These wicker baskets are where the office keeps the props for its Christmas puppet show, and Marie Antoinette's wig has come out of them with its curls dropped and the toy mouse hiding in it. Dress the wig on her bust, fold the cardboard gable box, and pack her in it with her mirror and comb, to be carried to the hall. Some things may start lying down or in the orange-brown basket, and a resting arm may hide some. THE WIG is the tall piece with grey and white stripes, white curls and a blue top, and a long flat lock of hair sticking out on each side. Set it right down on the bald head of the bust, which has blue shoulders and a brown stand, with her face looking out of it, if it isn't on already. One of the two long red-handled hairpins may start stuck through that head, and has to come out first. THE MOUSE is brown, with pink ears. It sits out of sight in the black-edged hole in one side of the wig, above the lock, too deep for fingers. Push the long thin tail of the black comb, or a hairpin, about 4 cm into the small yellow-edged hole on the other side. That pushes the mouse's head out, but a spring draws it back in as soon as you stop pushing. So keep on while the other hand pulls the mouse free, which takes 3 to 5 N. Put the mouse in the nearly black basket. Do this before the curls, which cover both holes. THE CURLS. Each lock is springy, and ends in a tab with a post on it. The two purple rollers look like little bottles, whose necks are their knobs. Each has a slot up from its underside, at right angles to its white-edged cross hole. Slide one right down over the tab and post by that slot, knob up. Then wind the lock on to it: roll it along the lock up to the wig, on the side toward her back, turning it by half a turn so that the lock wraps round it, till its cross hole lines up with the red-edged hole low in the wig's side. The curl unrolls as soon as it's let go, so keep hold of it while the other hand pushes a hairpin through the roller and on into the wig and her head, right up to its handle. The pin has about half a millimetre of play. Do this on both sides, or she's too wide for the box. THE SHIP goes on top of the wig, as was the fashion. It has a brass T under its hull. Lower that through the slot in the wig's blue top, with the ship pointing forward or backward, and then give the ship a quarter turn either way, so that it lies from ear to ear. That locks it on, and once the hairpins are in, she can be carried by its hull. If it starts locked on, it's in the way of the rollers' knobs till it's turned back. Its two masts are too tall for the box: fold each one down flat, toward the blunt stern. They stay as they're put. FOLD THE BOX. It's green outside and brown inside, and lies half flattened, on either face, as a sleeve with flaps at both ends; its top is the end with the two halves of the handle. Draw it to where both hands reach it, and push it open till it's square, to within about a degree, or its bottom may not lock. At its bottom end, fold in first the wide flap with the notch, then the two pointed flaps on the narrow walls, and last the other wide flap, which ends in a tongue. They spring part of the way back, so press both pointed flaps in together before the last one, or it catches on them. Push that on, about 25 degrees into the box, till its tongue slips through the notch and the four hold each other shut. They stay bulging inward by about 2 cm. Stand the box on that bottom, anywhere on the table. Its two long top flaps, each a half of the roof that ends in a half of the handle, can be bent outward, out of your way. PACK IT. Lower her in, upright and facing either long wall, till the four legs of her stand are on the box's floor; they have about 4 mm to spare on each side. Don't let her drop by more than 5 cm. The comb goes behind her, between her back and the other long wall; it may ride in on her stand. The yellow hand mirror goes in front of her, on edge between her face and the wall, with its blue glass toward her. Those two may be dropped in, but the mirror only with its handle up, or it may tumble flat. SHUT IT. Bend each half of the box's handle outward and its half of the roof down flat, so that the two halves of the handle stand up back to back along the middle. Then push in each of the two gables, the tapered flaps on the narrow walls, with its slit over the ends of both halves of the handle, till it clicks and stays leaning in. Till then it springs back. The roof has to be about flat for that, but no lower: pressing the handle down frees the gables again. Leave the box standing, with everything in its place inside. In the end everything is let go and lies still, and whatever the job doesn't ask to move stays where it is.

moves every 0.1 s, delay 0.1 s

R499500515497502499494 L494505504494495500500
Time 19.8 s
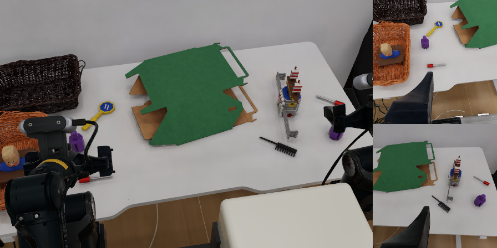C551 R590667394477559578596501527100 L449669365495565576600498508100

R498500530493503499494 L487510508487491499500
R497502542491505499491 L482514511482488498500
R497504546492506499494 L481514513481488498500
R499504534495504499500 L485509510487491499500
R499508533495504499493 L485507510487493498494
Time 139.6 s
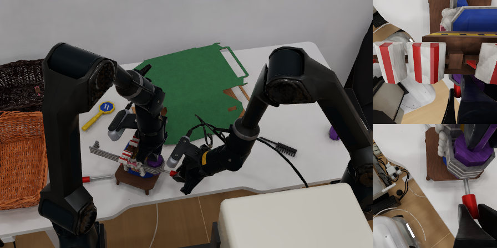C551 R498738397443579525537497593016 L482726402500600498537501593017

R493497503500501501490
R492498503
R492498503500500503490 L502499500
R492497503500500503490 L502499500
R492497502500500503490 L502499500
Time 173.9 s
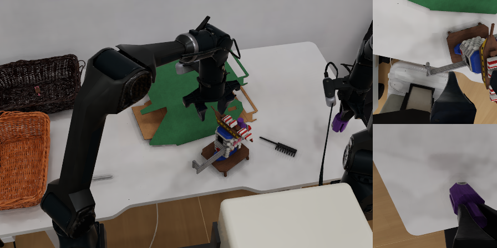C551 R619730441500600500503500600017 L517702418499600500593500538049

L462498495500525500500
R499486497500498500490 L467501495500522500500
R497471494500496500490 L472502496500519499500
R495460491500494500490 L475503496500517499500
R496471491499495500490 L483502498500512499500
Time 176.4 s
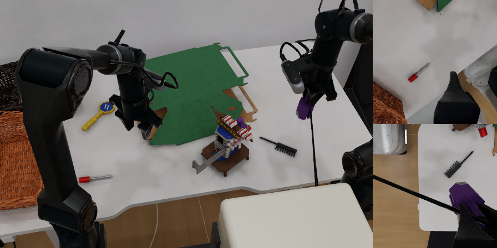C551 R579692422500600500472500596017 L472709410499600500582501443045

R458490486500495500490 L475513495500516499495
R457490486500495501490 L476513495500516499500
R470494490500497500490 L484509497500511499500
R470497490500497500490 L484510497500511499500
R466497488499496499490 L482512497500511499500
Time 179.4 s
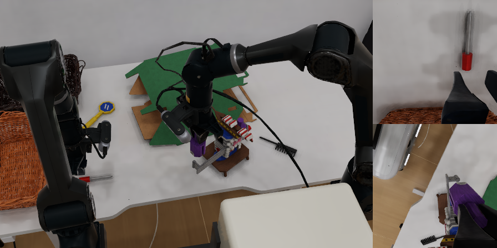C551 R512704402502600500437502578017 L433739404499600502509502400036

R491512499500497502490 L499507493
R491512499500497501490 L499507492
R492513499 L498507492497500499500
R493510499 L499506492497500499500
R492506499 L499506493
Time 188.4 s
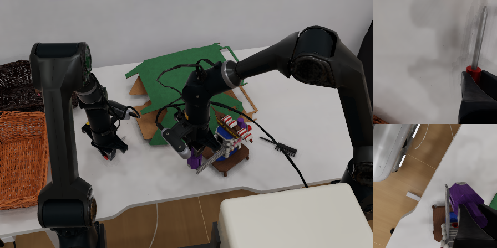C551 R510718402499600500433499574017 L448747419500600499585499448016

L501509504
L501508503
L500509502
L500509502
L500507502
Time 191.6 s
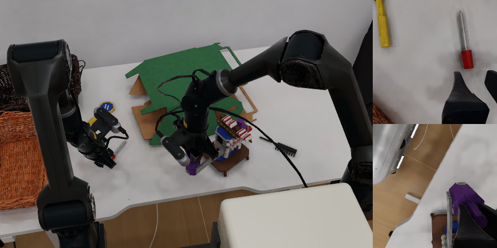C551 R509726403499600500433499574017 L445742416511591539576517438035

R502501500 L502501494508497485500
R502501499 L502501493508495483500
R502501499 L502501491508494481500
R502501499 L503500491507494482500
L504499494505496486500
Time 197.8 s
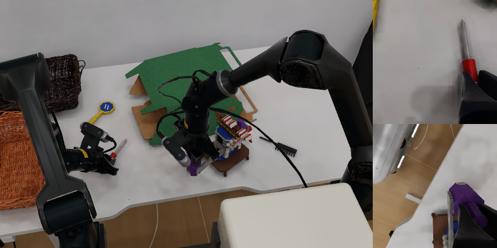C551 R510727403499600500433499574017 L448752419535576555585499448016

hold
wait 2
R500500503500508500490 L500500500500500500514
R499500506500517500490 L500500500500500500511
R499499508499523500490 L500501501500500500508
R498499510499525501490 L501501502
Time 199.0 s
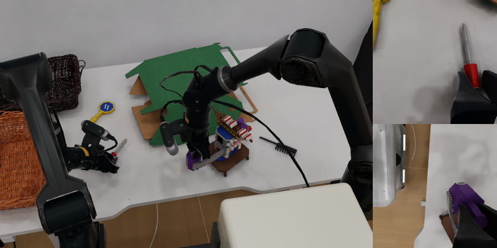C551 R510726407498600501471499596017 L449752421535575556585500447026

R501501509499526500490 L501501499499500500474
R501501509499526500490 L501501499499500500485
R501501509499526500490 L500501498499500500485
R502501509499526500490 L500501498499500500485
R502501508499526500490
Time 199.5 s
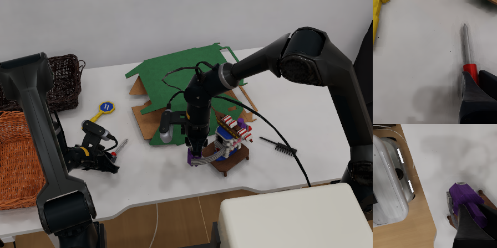C551 R511726410498600501507499600017 L449752421535575556585500447015

R503501508499526500490 L500501498
R503501507499526500490 L500501498
R504501507499526500490
R504501506499526500490
R505501505499526500490
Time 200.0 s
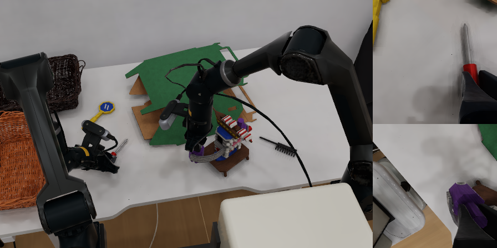C551 R512726412498600501541500591017 L449752421535575556585500447015

R505501505499526500490
R506501504499526500490
R507500504499526500490
R507500504499526500490
R507500504499526500490
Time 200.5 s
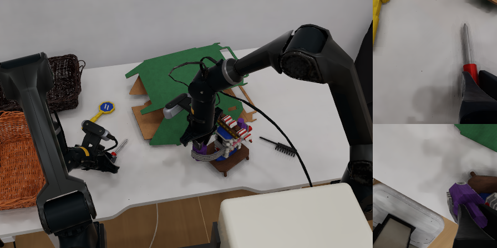C551 R514727414499600501570500571017 L449752421535575556585500447015

R507500504499526500490
R507500503500526500490
R506500502500526500490 L500492500
R506500502500526500490 L500482500
R506500502499526501490 L502474500
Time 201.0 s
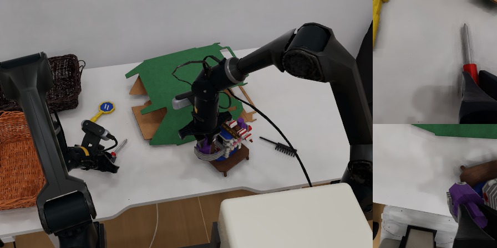C551 R516727415500600501591499542017 L448751421534576555585500448015

R506500502499526501490 L506469499
R506500502499526501490 L517470493501503498490
R506500501499526501490 L525472489501505498490
R505500500499526501490 L535475485501507498490
R505500499499526500490 L540478482501508499490
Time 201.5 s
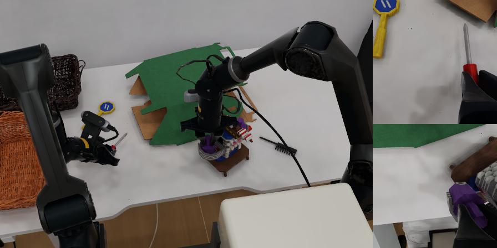C551 R519727415500600501600500508017 L451741419534577554585500447015

R505500499499527500490 L542481481501508499490
R505500499499527500490 L541484480501507499490
R504500499500518501490 L528488488502504499490
R504500499500518501490 L529490488502504499490
R504500499499520501490 L533489488503505499490
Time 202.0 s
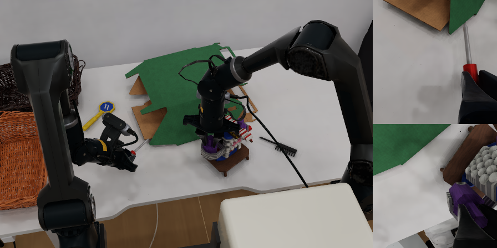C551 R520727415500600500597500476017 L466737411539578548579498439015

R502500499499516500490 L527490491504505499490
R503500499499518500490 L529491490504505499490
R503500498499520500490 L533491488504506499490
R502500499500516500490 L527491491504505499490
R502500498500518501490 L529493490504505499490
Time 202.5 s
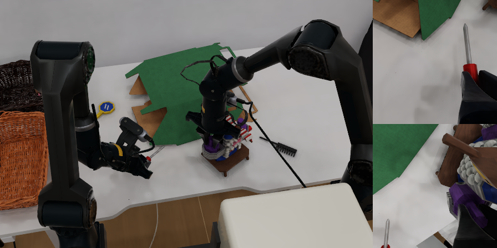C551 R521727415500600501589500454017 L477736405542579545574498433015

R502500498499520501490 L533494488503506498490
R502500498499516500490 L527494491503505498490
R502500498499514500490 L526497490503504498490
R502500498499513500490 L525499490502503498490
R502500498499513500490 L526501489502504499490
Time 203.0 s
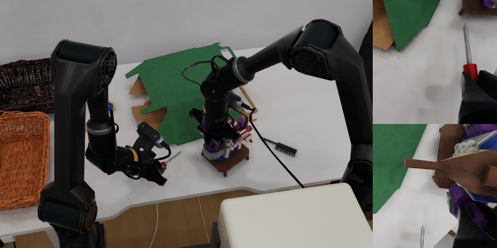C551 R522727414500600501577500437017 L488735401545579542569499428015

R501500498500509500490 L517500493502502499490
R501500498500506500490 L515501495502502498490
R501500499500504500490 L514500497502501498490
R501500499500503500490 L515500497502502498490
L514500498503501498490
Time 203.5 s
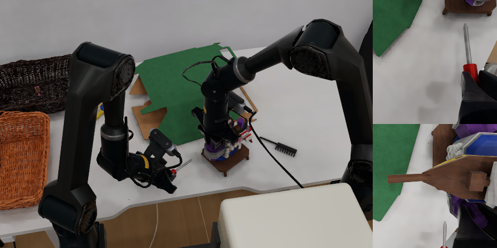C551 R522727414500600501570500429017 L494737396546580539566499425015

R501500499500502500490 L512500499503501497490
L512499501503501497490
R501500500500502500490 L512498501503501497490
L513498501503501497490
L511497503503501497490
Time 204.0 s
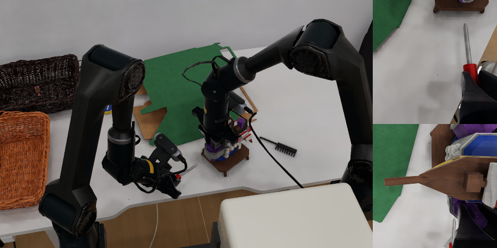C551 R522727414500600501569500428017 L496739394546580538564499423015

L508496505503500497490
L506496505503500497490
L506496504503500497490
L506496505503500498490
L506495505503500498490
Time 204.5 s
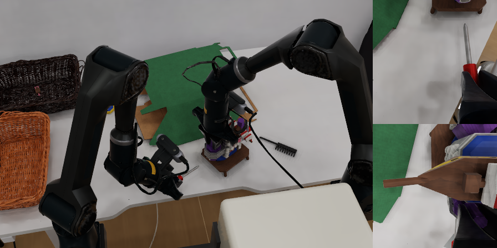C551 R522727414500600501568500427017 L497739393547580538564499423015

L505495505503500497490
L504496504502500498490
L504495504502500498490
L504495505502500498490
L504495505503500497490
L505495505503500497490
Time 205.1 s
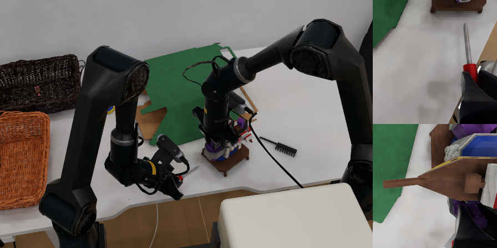C551 R522727414500600501568500427017 L498740393546580538564499423015

L505495506503499497490
L504495505503500497490
L505495505503500497490
L505495505503500497490
L504495505503500497490
L504495505503500497490
L504495505503500498490
L504495505503500498490
L504495505503500498490
L504495504503500498490
L504495504503500498490
L504495504503500498490
L505495504503500497490
L505495504503500497490
L504496504502500498490
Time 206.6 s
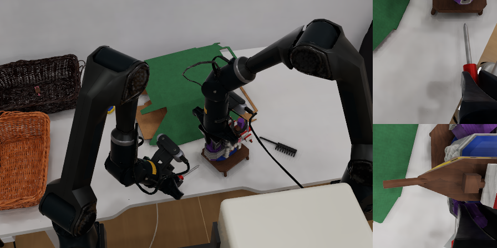C551 R522727414500600501568500427017 L498739394547580539564499423015

L503497503
L503497502
R500501499499503500490 L505496504502501498490
R500502499499506499490 L507495507
R500502499499505499490 L508494509502501498490
R500502499499504500490 L509493510502501498490
R500502499 L508493507502501498490
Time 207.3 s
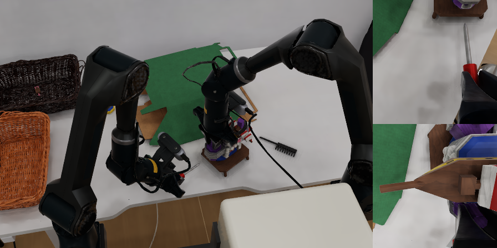C551 R522727414500600501565500424017 L499739396547579539565500424015

R500502499 L508493507502502498490
R500502499 L509493507503502498490
R500502499 L508493506503502498490
R500502499 L507494505502501498490
L506495504502501498490
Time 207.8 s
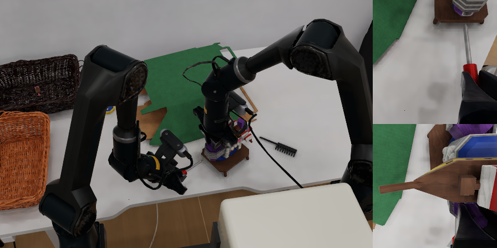C551 R522727414500600501565500424017 L500738397547579540564500423015

L505495503502501498490
L505495503502501498490
L505495503502501498490
L505495503502501498490
L505495503502501498490
L505495503502501498490
L505495502
L504496502
L503497501
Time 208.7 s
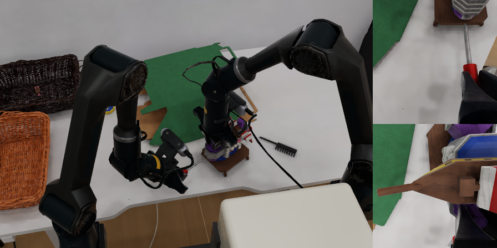C551 R522727414500600500565500424017 L501738398548578540564500423015

L502497501
L502497502
L502498501
L502498501
L502498501
L502498501
L502498501
L502498501
L501498501
L501498501
L501498501
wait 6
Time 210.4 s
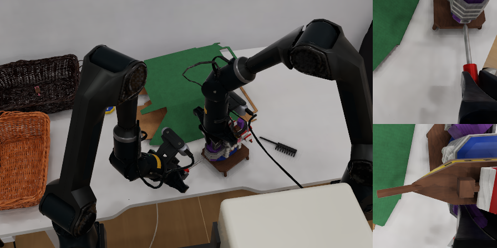C551 R522727414500600500565500424017 L502737398549577541563500423015

L502501500
L504502501499501500490
L506502502
L505502503
L504503502
L504503502
L504503502
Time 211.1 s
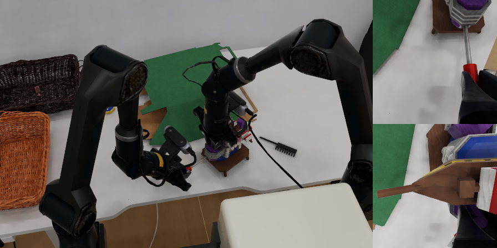C551 R522727414500600500565500424017 L503737399550577540563500422015

L505502503
L505501503
L506501504
L506500504
L506500505
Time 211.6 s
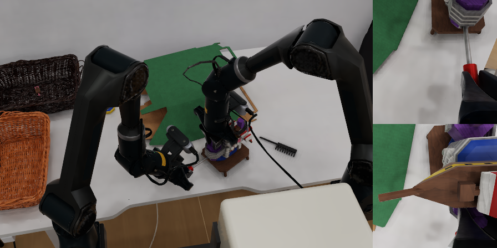C551 R523727414500600500564500423017 L505737400549578539563499422015

L505500505
L504499504
L503499503
L503499503
L503499503
L503499503
L503499503
L503499503
L503499503
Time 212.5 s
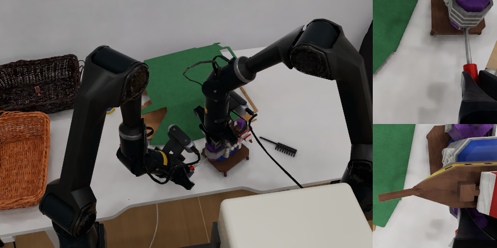C551 R523727414500600500564500423017 L505738400549578539563499422015

L503499502
L502499501
L502499501
L502499502
L502499502
L502499501
L502499502
L502499502
L502499501
L502499501
L502499502
L502499501
L502499501
L502499502
L502499501
L502499501
L504501503499499500490
L506504505498499501490
L508504506499499500490
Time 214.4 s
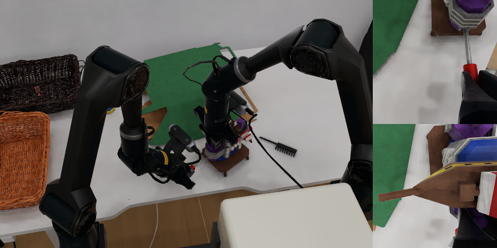C551 R523727414500600500564500423017 L506738401549578538563499422015

L508503506501499499490
L507502506
L507501506501499498490
L507500506500500500490
L506499506
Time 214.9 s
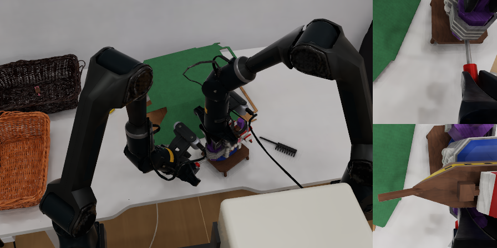C551 R523727414500600500564500423017 L509738403549578539563499423015

L505499506499501502490
L504498505498501503490
L503499504498501502490
L505499505500500500490
L506499506
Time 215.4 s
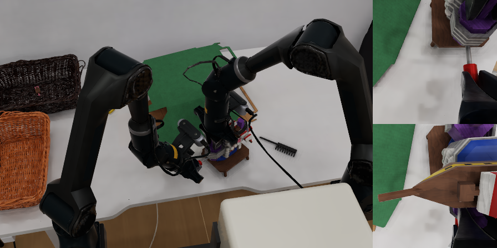C551 R523727414500600500564500423017 L510738405547580537563499422015

L507499507502499498490
L507499506502499498490
L507499506502500498490
L507499506
L507499506502500498490
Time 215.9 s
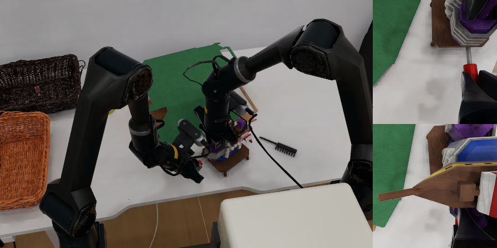C551 R523727414500600500564500423017 L511738405547580537563499423015

L507499506502500498490
L507499506502500498490
L507499506502500498490
L507499506502500498490
L507500506503499497490
L506501505503499496490
L506502505503498496490
L504502504503498497490
L503500504502500499490
L501498504500501502490
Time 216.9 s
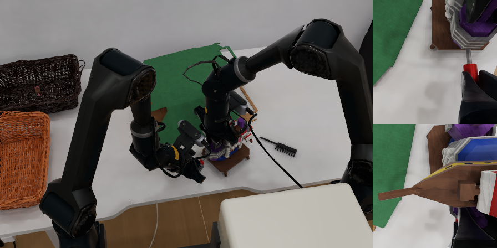C551 R523727414501600500564500423017 L512739405549577540565498424015

L500498504498502503490
L499497504497503505490
L499498503498502503490
L499499503500500501490
L501499503502499498490
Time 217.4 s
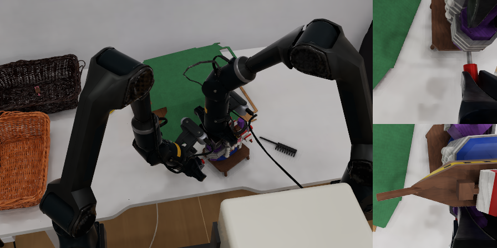C551 R522727414500600500563500423017 L512739406547580537563499422015

L501500503503499497490
L502500503503499497490
L501499503502499498490
hold
hold
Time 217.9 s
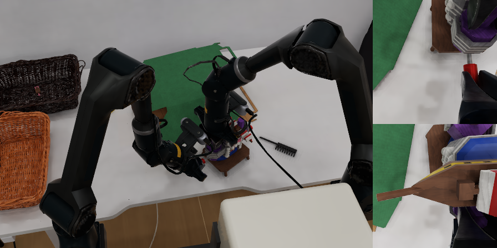C551 R523727414500600500563500423017 L513739406548579538564498423015

hold
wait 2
R499499501 L496504497499500501490
R499498501 L494508492498500502490
R498497501 L494508493498500502514
R498496502501500501490 L494507493498501503513
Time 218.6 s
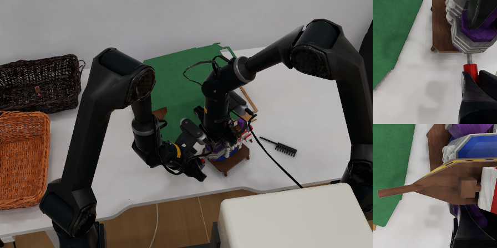C551 R522727414500600500564500423017 L513739406548579539564498423016

R498496502 L489507490502501497511
R499496502 L482508485507501491500
R499496502 L477508482509502490500
R499496502 L475508481508504493500
R499496502 L484506485504505497500
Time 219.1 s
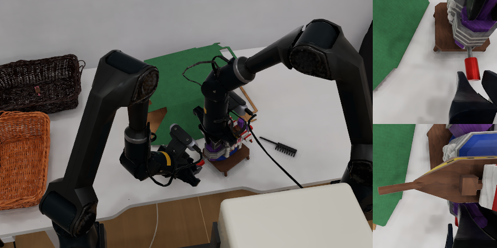C551 R522727414500600500564500423017 L509739405557568547564500423027

R499496502 L491506488500504500500
R499497502 L495506490498503501486
R499497502 L495508491497502502486
R499497502 L495508490496501502492
R499497502 L495508490496501502500
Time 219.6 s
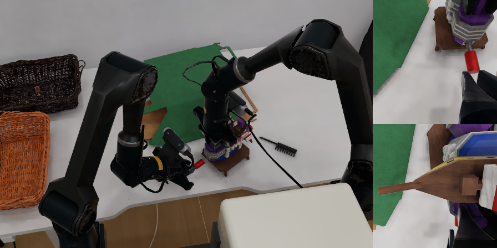C551 R522727414500600500564500423017 L507738404560563549562502421014

R499497502 L495508490496501502500
R499497501 L496508490496501502500
R499497501 L496508491496501502486
R499497501 L495508490496501502486
R499497501 L495508490497501502500
R499498501 L496508490497501502500
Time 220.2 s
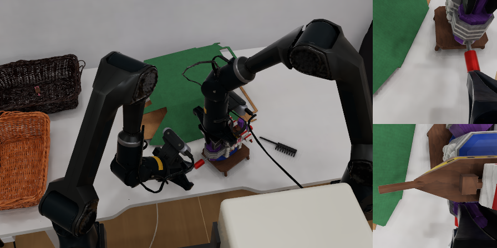C551 R522727414500600500564500423017 L507738404560564549562502421000

R499498501 L496507491497501502500
R499497501 L497506492497501502500
R499497501 L500505495497501501500
R499497501 L503505497498500500500
R499498501 L506505500498500499500
R499498501 L508504502
R499498501 L508504504499499498500
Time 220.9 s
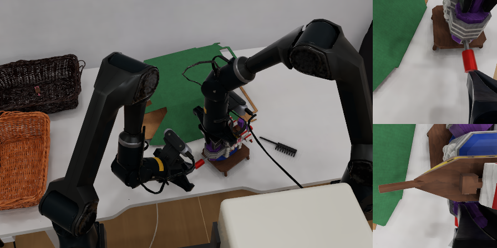C551 R522727414500600500564500423017 L508738404560563548561502421000

R499498501 L509505504
R499498500 L510505505499499498500
R498497500 L511505507499499497500
R497497499 L513504509500499497500
R495497498 L514503510500499497500
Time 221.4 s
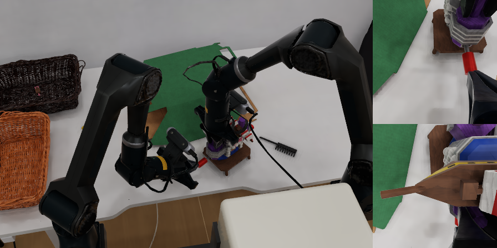C551 R524727415502600501565500424017 L510739406561562549562500422000

R493497497 L511502508
R492497496 L508502507
R492497496499500502514 L505504504
R492496496 L502506500
R492497496499500502496 L500507498
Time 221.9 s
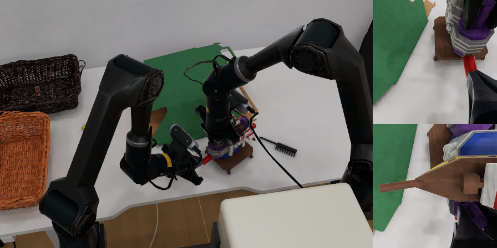C551 R524727415502600501565499424023 L514738409563559551563500422000

R495497499500501502488 L499507497
R497498501500500502494 L499508496
R497498501 L499508496497500501500
R497498501 L498508496497500501500
R498498501 L498508496497500501500
R498498501500500501517 L498507496
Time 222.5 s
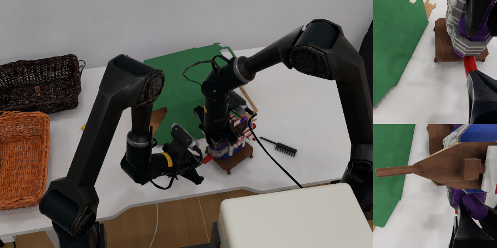C551 R523727414501600500564499424017 L514737409563558551563500422000

R498498501500500501517 L499507496
R498498501500500501509 L499507496
R498498501 L498507496497500501500
R498498501 L498507496
R498499502 L499507496
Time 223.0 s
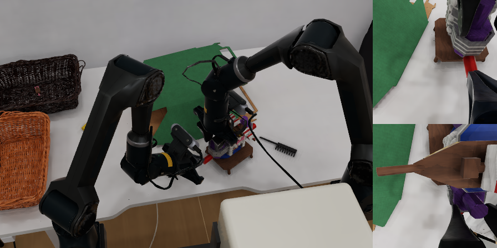C551 R522727414501600500564500423033 L514737409563558551563500422000

R503495503 L499507496
R507490504500500499500 L499507496
R507476503 L499507496497500501500
R509466502 L498507496497500501500
R508458501 L498507496
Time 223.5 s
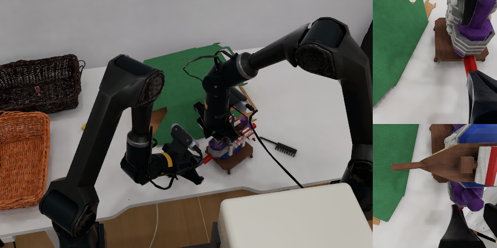C551 R522722415499600501565501424033 L514738409563558551563500422000

R506469502 L499506497
R511472506 L499505498
R518471511 L499504498
R518473512 L499504498
R524482518499500499486 L499504498
